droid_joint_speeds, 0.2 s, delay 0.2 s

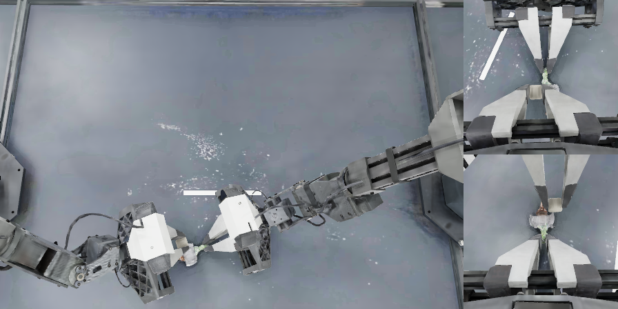R joints 4 27 34 -25 -32 16, -93 21 19, -31 79 -53, 94 34 -5, 5. L joints -28 12 41 -91 -30 54, -95 75 47, 22 -67 -71, -94 -33 1, 16. Camera -161 -6 795, 29 -1 -96, 0 -100 1

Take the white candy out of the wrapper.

[0.00, 0.00, 0.00, 0.00, 0.00, 0.00, 1.00, 0.04, 0.03, 0.14, 0.20, -0.04, -0.27, 1.00]
